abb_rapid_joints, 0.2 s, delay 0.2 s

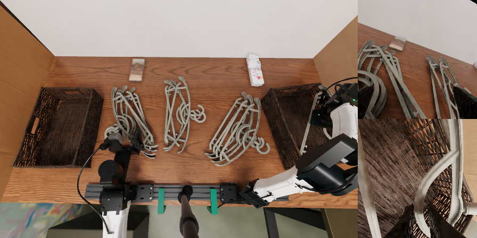R joints -40 109 87 -45 27 -25, 284 -594 141, -4 -57 -82, -36 -76 54, 13. L joints 2 2 1 -8 8 -22, 241 238 171, 99 -7 -14, -1 -93 36, 89. Camera 61 31 791, 36 1 -93, 1 -100 -1
T_ROB_R: MoveAbsJ [-40.4,109.0,86.7,-44.9,27.1,-24.7], vmax, fine, tool0;
T_ROB_R: g_MoveTo 13.2;
T_ROB_L: MoveAbsJ [1.6,1.6,1.0,-7.6,7.5,-21.6], vmax, fine, tool0;
T_ROB_L: g_MoveTo 88.6;

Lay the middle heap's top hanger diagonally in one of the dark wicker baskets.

T_ROB_R: MoveAbsJ [-39.4,114.3,83.9,-41.1,29.8,-24.5], vmax, fine, tool0;
T_ROB_R: g_MoveTo 0.0;
